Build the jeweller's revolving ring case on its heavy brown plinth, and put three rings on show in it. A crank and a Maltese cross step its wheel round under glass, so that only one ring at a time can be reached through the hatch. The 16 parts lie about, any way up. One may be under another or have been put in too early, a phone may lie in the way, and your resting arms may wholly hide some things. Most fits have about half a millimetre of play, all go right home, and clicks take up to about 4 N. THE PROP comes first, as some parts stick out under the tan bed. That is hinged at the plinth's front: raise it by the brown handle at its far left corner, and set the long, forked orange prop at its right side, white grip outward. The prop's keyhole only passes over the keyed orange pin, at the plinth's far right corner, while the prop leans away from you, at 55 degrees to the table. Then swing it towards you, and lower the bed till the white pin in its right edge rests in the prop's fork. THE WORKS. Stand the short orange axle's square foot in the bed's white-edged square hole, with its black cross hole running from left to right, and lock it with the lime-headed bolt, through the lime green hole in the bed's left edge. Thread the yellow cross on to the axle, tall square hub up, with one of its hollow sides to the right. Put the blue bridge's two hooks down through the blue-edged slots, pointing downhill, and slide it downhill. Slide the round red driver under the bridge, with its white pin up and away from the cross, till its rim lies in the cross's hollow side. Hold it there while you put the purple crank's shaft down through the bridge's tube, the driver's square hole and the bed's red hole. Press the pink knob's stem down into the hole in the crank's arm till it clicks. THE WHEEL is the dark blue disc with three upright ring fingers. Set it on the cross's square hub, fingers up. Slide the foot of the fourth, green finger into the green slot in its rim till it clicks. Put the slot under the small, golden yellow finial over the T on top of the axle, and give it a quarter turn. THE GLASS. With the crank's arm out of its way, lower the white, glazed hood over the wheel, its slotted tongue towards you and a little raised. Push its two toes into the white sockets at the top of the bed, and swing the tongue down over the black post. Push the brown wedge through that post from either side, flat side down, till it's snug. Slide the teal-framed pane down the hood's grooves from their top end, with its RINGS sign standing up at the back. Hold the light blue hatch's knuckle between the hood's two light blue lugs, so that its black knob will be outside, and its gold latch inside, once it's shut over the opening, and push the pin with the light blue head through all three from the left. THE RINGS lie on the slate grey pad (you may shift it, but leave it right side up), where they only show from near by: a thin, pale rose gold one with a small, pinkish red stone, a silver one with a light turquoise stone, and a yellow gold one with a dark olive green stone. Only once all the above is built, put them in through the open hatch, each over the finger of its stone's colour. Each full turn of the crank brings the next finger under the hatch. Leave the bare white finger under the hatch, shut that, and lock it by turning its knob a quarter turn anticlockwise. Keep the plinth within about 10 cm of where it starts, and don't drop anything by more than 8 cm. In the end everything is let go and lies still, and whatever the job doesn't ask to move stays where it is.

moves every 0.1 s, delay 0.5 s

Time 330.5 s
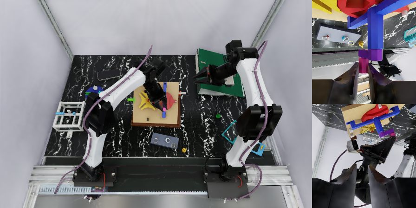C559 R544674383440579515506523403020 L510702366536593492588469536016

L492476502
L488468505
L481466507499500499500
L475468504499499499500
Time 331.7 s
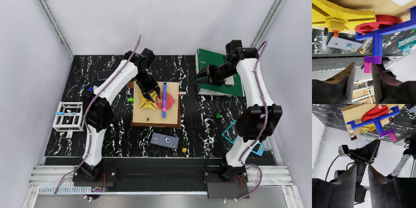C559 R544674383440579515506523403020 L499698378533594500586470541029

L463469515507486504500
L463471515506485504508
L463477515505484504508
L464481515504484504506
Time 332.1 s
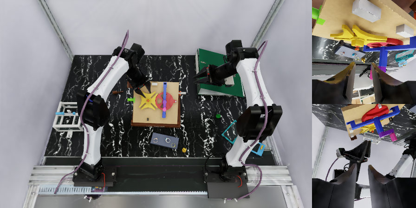C559 R544674383440579515506523403020 L487697386526596507583474550029

L464486515502484504500
L464490516501483504500
L464496516500483504500
L463502513498483504500
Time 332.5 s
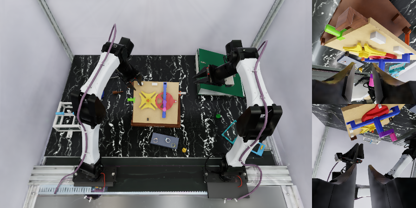C559 R544674383440579515506523403020 L475694395519597517577475559034

L463503512498483504500
L464502513499483503500
L464503512499483503500
L465505511498483502500
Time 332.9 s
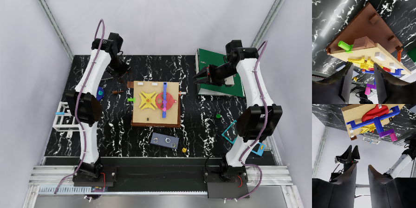C559 R544674383440579515506523403020 L462693402510597523568476570037

L465507511498483501500
L466510510498484500500
L466512508497484500500
L467512508498484499500
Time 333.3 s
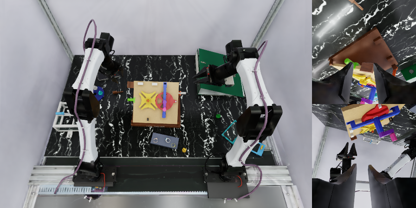C559 R544674383440579515506523403020 L449697408500597522556481581037

L469516507497484498500
L470518506497485498500
L471518504497485497500
L473521501496485496500
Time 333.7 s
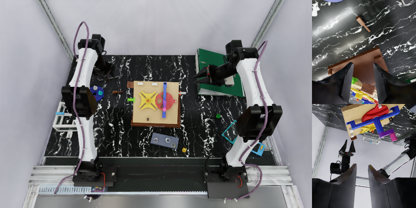C559 R544674383440579515506523403020 L436704412494598518543486589037

L477522497496486495500
L481521495495488494500
L489516495496491494500
L495511497497493494500
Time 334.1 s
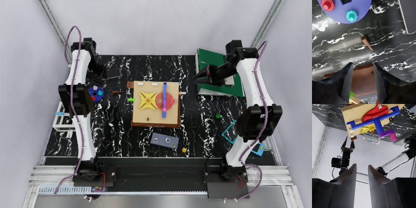C559 R544674383440579515506523403020 L424712415491599513529490595037

L500508496498494494500
L502506494498494494500
L503505493498495494500
L503502495498495494500
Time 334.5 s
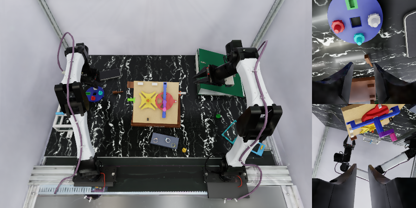C559 R544674383440579515506523403020 L413721415491599507515495599037

L504500496498496494500
L504500496498496494500
L505500496498496494500
L504499495499496494500
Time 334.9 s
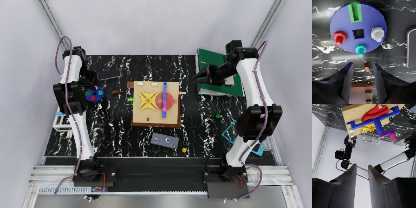C559 R544674383440579515506523403020 L410725414492600505511496599037

L506496496499497494500
L508495496499498495500
L509493496499498495500
L510492497499498495500
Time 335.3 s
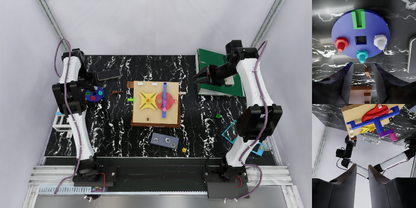C559 R544674383440579515506523403020 L408728414493600503508497600037

L510492497500498495500
L510492497499499495500
L509493496499499496500
L507493496
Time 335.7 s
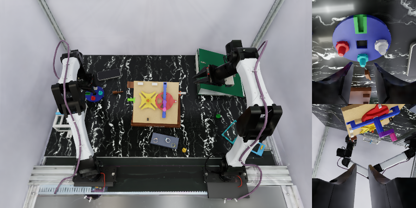C559 R544674383440579515506523403020 L407730414494600503506498600037

L504493497
L503494498
L501494500
L500494502
L500495502
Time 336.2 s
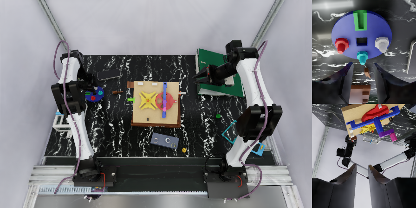C559 R544674383440579515506523403020 L408729413498600502504498600037

L500496502
L500498501
L500498501
L499498501
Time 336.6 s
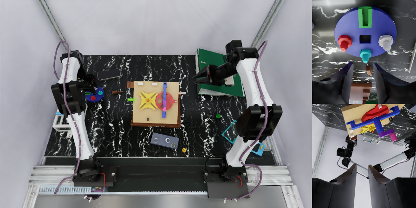C559 R544674383440579515506523403020 L409729412499600500504500600037

L499498501
L499498501
L499498501
L499498501
L499498501
L499498501
L499498501
L499498501
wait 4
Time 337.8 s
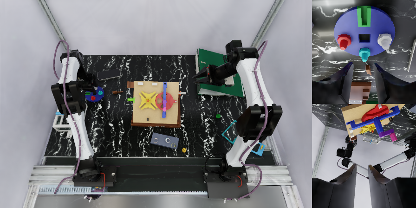C559 R544674383440579515506523403020 L409728413499600501504499600037

L503507500
L506511500
L507514500
L508515500
L507513501
L506512500
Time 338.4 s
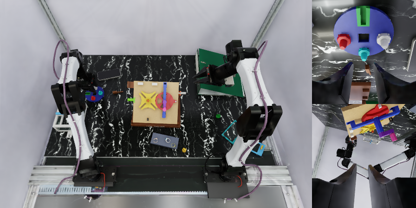C559 R544674383440579515506523403020 L409728413499600502504498600037

L504511500
L504510500
L504510500
L504510499
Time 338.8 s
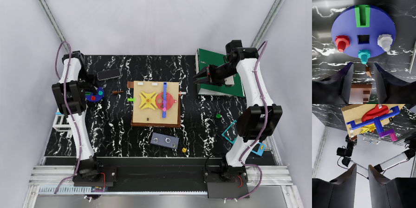C559 R544674383440579515506523403020 L411731413499600502505498600037

L504508499
L503505499
L502503499
L502503498
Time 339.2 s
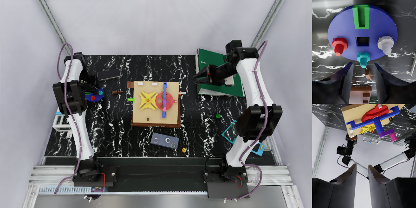C559 R544674383440579515506523403020 L412733413499600502505498600037

L502504497
L502503497
L502503498
L501502499
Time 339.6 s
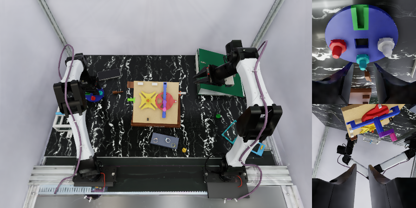C559 R544674383440579515506523403020 L412735413498600503505497600037

hold
hold
hold
L501504499499499500500
L502507499
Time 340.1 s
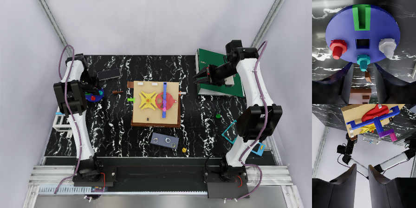C559 R544674383440579515506523403020 L412735413499600502504498600037

L502509499
L502510500
L502509501
L501507502
L501505501
L500504501
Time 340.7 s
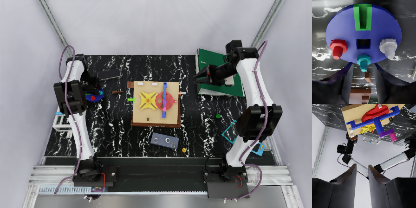C559 R544674383440579515506523403020 L413736413499600501503499600037

L500504500
L500503500
L500503500
L500503500
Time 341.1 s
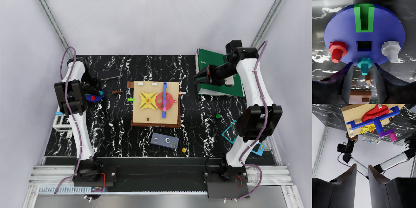C559 R544674383440579515506523403020 L413738413499600501503499600037

L500503500
L500503500
L500503500
L500503500
L500503500
L500503500
L500503500
L500502500500500500463
L500502500500500500463
L500502500500500500474
L500502499499500500477
L500502499499500500477
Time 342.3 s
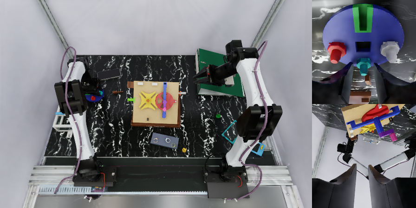C559 R544674383440579515506523403020 L413738413498600502503498600037

L500502499500500500477
L500497499
L500493499
L500479499
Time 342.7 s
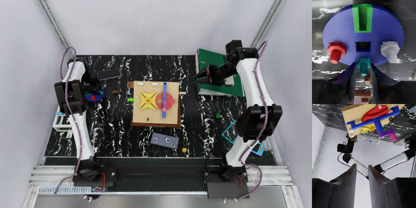C559 R544674383440579515506523403020 L413738413498600502503498600024

L500465499
L500466499
L500472499
L501484495
L501487494
L501487497
L501487499
L500487500
L500488501
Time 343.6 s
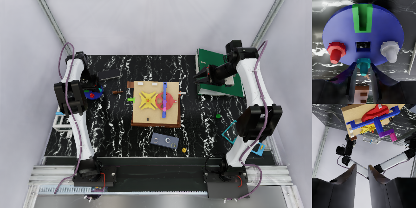C559 R544674383440579515506523403020 L413733414498600502503498600024

L500490502
L500493501
L500493501
L500493502
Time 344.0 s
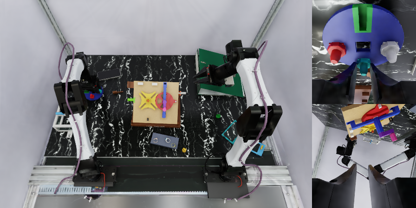C559 R544674383440579515506523403020 L413732412499600500503500600024

L500495502
L500498501
hold
L500503500
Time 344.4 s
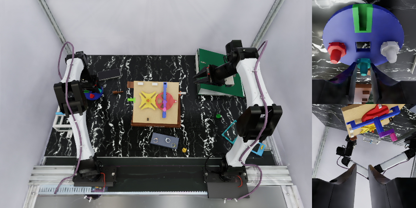C559 R544674383440579515506523403020 L413731412499600500503500600024

L500502501
L500502501
L500502501
L500502501
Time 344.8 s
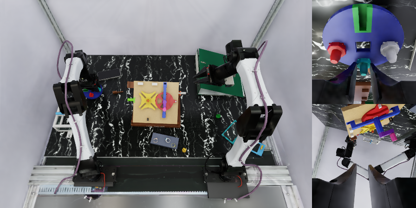C559 R544674383440579515506523403020 L413729413498600502503498600024

L500502500
L500502501
L500502500
L503483496506504502490
L506463493512507503490
L514449487517512506490
L519440487521516508490
L524448487520520511490
L527462486517522512490
L528478484513523513490
L528486483511522513490
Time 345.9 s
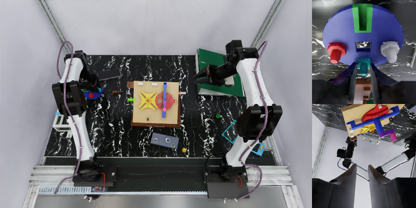C559 R544674383440579515506523403020 L415725410498600505505495600024

L517492490508516511490
L517492491509517511490
L519492491509518512490
L525495484508521513490
